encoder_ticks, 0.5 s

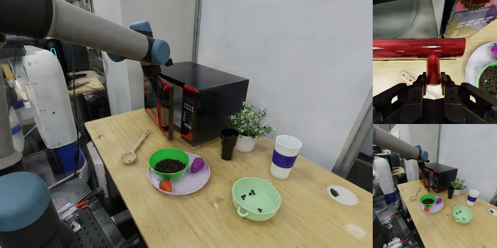R joints -166 -78 98 -121 -96 28, 554 249 242, 20 -6 -98, -25 -97 0, 21. Camera 60 -475 589, 59 65 -49, 74 -67 1
158,1159,3168,675,957,2367,21

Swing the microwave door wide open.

207,1120,3208,687,935,2505,50
